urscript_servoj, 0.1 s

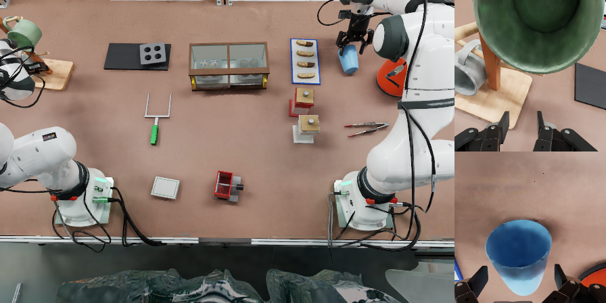R joints 5 51 -10 -75 4 98 -10, 609 -566 57, -45 -5 -89, 10 -99 0, 89. L joints 26 -5 -1 -153 -95 161 100, 442 732 156, 63 -6 -77, 18 -96 22, 41. Camera -234 -27 1034, 36 1 -93, 1 -100 -1
servoj([0.0834, 0.8873, -0.1778, -1.3057, 0.0763, 1.7033, -0.1812]) # right
rq_move(0) # right
servoj([0.4455, -0.0937, -0.0210, -2.6660, -1.6642, 2.8165, 1.7452]) # left
rq_move(138) # left

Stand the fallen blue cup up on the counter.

servoj([0.0845, 0.8751, -0.1782, -1.3285, 0.0769, 1.7144, -0.1807]) # right
servoj([0.3860, -0.2065, -0.0976, -2.7619, -1.4736, 2.9198, 1.4982]) # left
rq_move(140) # left
